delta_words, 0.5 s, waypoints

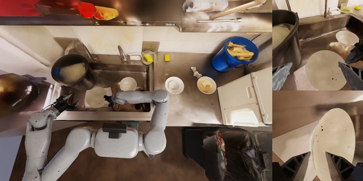R -285 998 215, -68 73 7, -70 -67 26, 26. L -479 808 192, 38 58 72, 89 0 -46, 83. Camera 1140, 0 95 30, 100 0 0

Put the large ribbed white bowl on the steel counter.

R left 11 down 17 away 2 tipaway 0 close 8
